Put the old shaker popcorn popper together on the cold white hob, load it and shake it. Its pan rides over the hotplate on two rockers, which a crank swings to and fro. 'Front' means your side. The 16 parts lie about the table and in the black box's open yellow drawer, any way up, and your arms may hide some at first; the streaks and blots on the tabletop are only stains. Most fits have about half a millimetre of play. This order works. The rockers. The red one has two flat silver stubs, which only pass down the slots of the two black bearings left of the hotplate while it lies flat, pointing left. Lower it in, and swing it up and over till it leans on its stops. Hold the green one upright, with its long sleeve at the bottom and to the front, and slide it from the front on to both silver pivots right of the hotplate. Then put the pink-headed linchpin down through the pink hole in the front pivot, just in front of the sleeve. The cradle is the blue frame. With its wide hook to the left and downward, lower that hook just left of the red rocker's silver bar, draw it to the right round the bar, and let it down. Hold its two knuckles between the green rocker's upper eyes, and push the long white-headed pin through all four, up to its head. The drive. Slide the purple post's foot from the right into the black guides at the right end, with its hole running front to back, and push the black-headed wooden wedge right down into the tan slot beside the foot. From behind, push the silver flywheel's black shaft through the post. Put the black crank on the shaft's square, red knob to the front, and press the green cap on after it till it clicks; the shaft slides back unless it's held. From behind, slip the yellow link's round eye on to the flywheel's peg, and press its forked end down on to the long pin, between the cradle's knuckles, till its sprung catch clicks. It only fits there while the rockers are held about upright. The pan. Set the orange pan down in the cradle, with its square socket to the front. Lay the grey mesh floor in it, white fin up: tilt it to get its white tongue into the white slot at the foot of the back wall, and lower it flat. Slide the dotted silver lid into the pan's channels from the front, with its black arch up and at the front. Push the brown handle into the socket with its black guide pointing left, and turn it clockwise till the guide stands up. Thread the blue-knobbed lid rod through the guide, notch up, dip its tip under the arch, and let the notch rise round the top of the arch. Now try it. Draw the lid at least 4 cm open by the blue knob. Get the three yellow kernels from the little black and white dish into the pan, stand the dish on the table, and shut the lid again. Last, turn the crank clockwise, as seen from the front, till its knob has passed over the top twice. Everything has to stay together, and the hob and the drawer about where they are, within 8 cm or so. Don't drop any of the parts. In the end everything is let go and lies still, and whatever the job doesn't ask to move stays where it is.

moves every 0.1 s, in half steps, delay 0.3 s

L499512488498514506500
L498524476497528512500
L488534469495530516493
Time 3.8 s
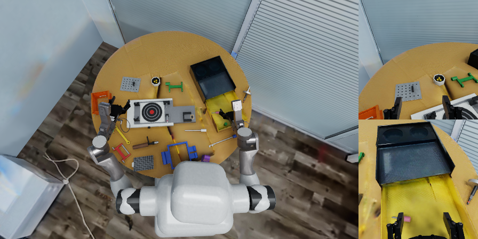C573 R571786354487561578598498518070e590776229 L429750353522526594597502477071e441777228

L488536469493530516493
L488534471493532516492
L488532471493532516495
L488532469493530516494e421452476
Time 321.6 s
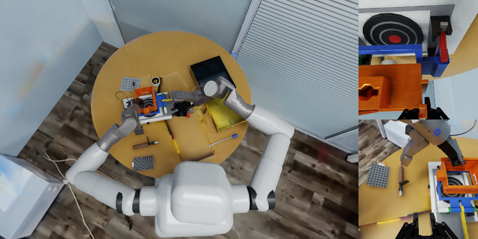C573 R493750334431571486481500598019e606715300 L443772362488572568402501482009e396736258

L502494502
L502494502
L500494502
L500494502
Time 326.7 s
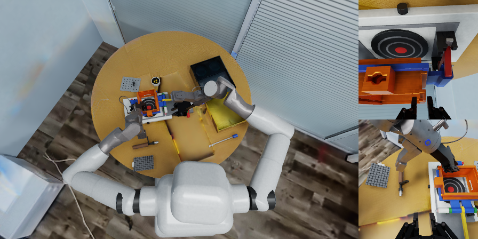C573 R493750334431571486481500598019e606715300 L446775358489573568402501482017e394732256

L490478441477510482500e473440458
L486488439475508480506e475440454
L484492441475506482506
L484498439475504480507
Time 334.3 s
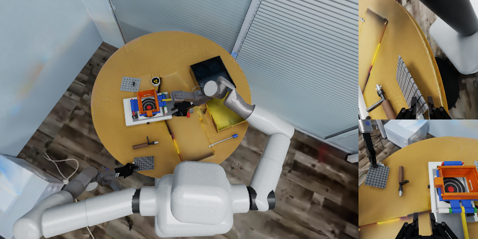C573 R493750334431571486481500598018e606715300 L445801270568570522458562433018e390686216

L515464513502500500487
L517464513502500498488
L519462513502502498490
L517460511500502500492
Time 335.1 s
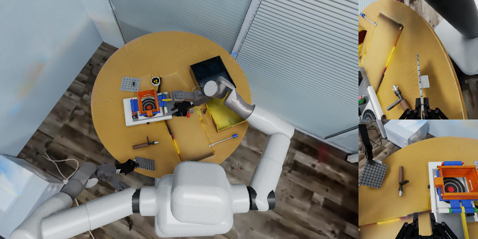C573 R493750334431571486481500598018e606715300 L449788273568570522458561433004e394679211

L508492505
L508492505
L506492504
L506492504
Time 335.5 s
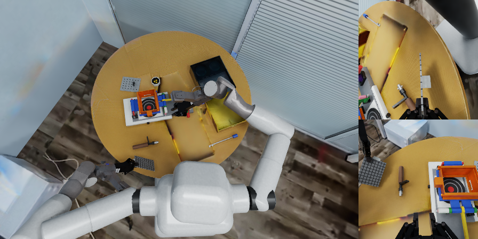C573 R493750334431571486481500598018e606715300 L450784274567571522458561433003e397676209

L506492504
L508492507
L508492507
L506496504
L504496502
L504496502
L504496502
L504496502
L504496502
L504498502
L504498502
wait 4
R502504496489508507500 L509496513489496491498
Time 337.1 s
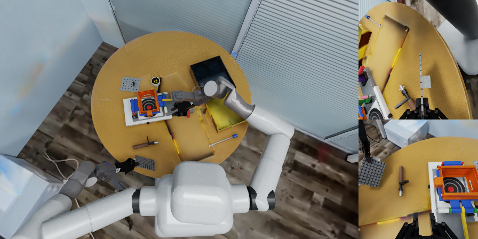C573 R493750334431571486481500598018e606715300 L450783274568570522458561433003e397675209

R503510492479516517500 L516492525475492484498
R507520490475520518500 L516494531471492482498
R507520486473522518500 L514494531471492482498
R507518486473522520500 L514494529471492484498
R507520486475520520500 L516494529471492484498
R507520486475520518500 L516494529471492482498
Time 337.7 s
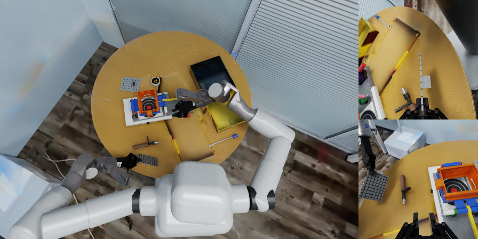C573 R493751333422561486492512599018e610722296 L454781279575565515470553421003e393680216

R507518486473520518500 L516496531471492482498
R507518486473520520500 L514496533471492482498
R507520488475522520500 L516494533471490482498
R507520486475522518500 L516494533471490484498
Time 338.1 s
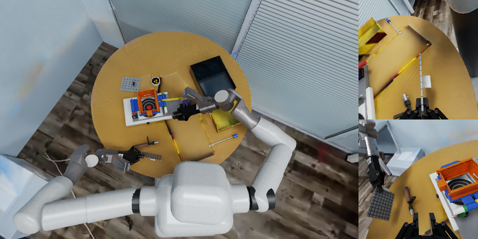C573 R494754331412547489504530595018e616732289 L458779285582557507481538409003e389686223

R505520484473520520500 L516494533471490484498
R505520486473520520500e512544449 L516492535471490482498
R507522486473520518500e510542447 L516492533471490482498
R507518484473520520504 L518492535471490482498
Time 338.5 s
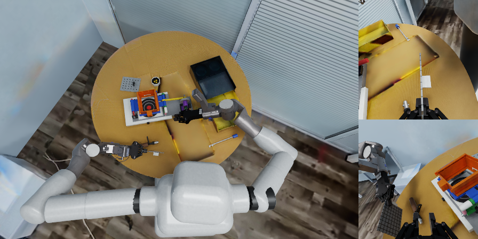C573 R495756329406534495512546588018e620739281 L461777290588548502490521403003e386695228

R507518486475520520500 L518492535471490482498
R507520486475520518500 L518492535471490482498
R505520486473520518500 L516492535471490482498
R505520484473520518500 L516490535471490482498
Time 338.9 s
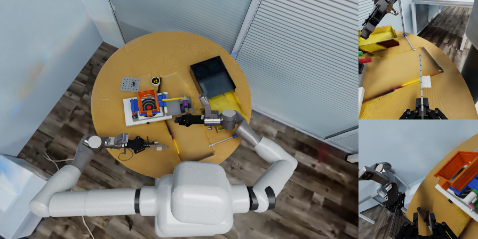C573 R496760327402518505516565574020e622747270 L466775298594534499500497400003e385707232

R507520484473522518500 L516492535471490482498
R507520486473522520500 L518492535471488482498
R505520484473520520500 L518492535471488482498
R505520484473520518500 L518494531469490482498
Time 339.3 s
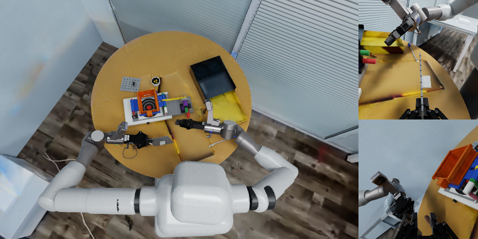C573 R497762326402508516516578561022e624751262 L469773303597523499504478403003e386716236

R505516484475520518500 L516494531469490482498
R501510488485510513500 L516494531471490482498
R497506492494502504500e493512483 L518494533471490482498
R498500500 L518494533469490482498
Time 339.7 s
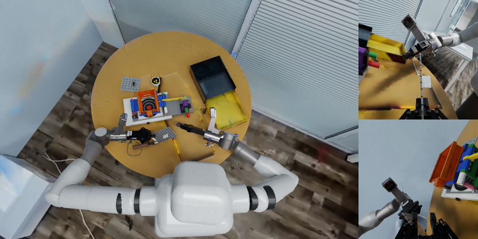C573 R499766324406498533512591540022e625755253 L473770311600508504507454412003e388724239

L518494531469490482498
L518496531469490482498
L518496531469490482498
L516496531469490482498
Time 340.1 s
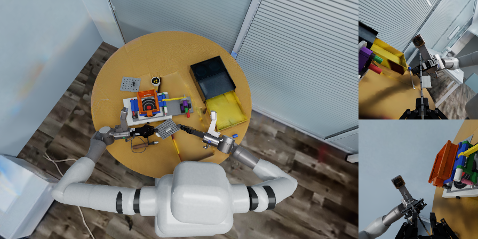C573 R499767323407497536510593536022e624756250 L477768318599496511506435424003e390729242

L516496531471490482498
L511502517483494491498
L511502513485496491498
L511498519481494489498e508520497
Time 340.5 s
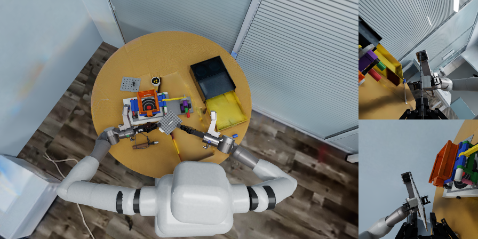C573 R499767323407497536510593536022e624756249 L480766325597485521501420441003e391734244

L513500517481494489498
L505498510488496493498
L506498506492498495498
L505498510490498493498
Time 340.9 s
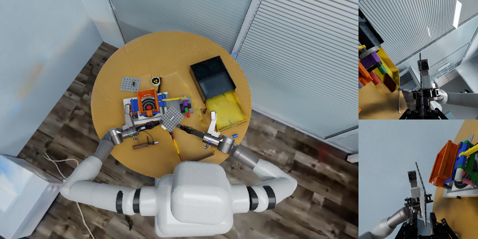C573 R499767322407496536510593536022e624756249 L483765329595481527496413452003e393737244

L507498511488498493498
L507500513486496493498
L507498513488496493498
L506498506492498495498
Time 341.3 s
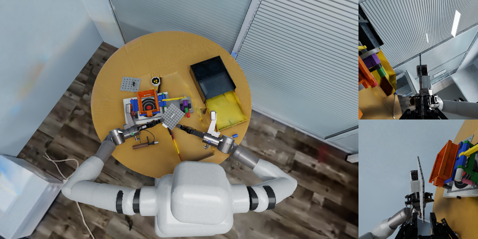C573 R499767322407496536510593536022e624756249 L484765330593479529493410457003e394739244

hold
hold
hold
hold
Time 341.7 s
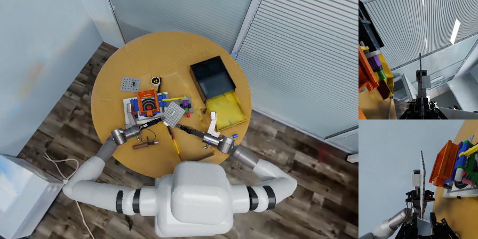C573 R499767322407496536510593536022e623757250 L485764333591477533490407464003e394740244

R486498505500500502495
R473498510500500502495
R471498512
R483498509
R487500507
R485502507
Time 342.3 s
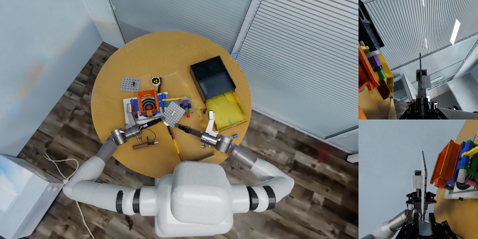C573 R496766324407496536509593536018e621758251 L485764333591478534490407464003e394740244

R485502507
R485500507
R487502507500500498492
R485500507500500500492
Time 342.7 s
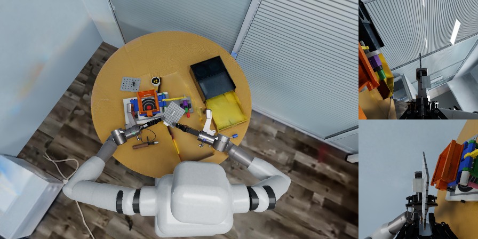C573 R493766325407495536509593536018e618760252 L485764333591478534490407464003e394740244

R490502505500500500495
R496502502500500500491
R500502502500500500491
hold
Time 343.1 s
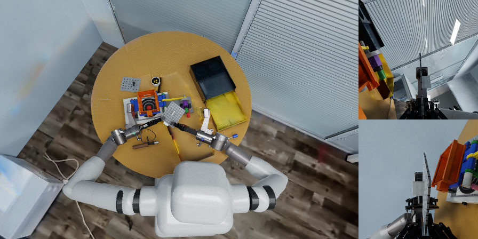C573 R490766326407496535509593536010e616762254 L485764333591478534490407464003e394740244

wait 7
L500502500500500500514
L500502500500500500511
L500502500500500500508
L502500498
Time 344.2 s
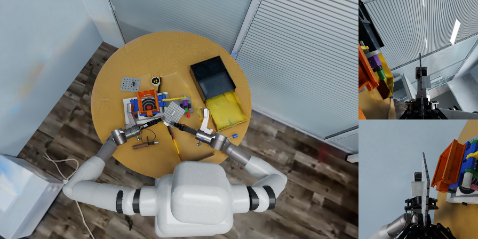C573 R490766326407496535509593536003e616762254 L485764333591477534490407464004e394740244

hold
L500500500
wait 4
L480504493
L459508485
L449510490504498506500
L450506494507498511500
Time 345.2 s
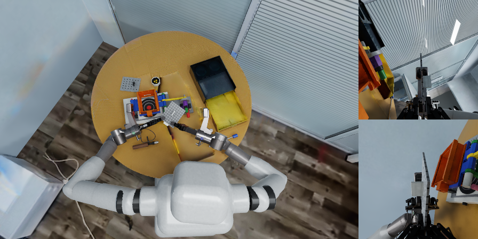C573 R490766326407495535509593536003e616762254 L484765333591478534490407464013e394740244

L455490507515498517500
L461482517519498521500
R507496519511510493498 L470470526524498524500
R513492537521518487498 L476470528526498526500
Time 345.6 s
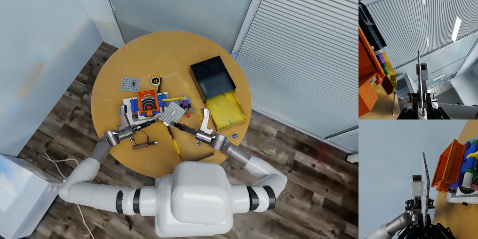C573 R490766326407496535509593536003e616762254 L475765331592480533494408460013e392735242

R515486543527520488498 L484468529526500528500
R515488545525522488498 L490468527526500528500
R515488543525522488498 L494468528526500526500
R513486541525520488498 L496470528526498526500
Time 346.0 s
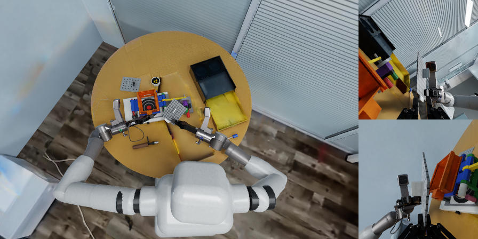C573 R492766331410497543518588544003e616762254 L469761335595492531511416446013e390730242

R513486541525520488498 L498470528526498526505
R513488543525520488498 L502470526526500526505e500498504
R513490543523520488498e480514501 L506470528526500526500e502502506
R513492543523522488498e476516500 L508470529526500526500
